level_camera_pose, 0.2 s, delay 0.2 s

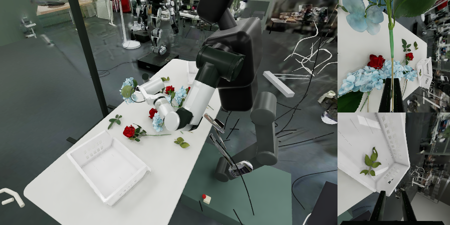R 387 666 1403, 39 69 61, 37 -73 58, 31. L -103 654 908, -5 73 69, 31 -64 70, 3. Camera 880, 0 66 75, 100 1 0
R597666601539569561537427558031 L474663477495573569531436570003

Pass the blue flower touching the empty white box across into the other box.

R597666601539569561537427558032 L475650495504564576530426561000
